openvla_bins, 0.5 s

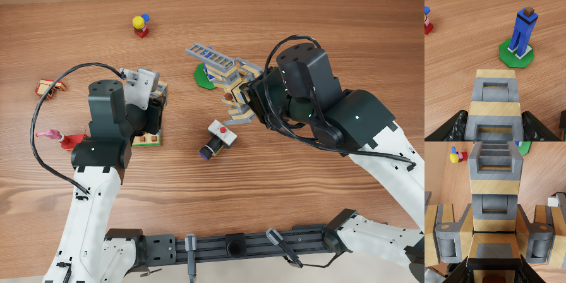R 71 -96 664, -53 -25 81, 43 75 51, 31. L -133 -99 752, 30 -51 80, 94 32 -15, 31. Camera 883, -1 -31 -95

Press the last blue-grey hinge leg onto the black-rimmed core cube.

128 128 128 128 128 128 41 155 141 109 169 108 178 43
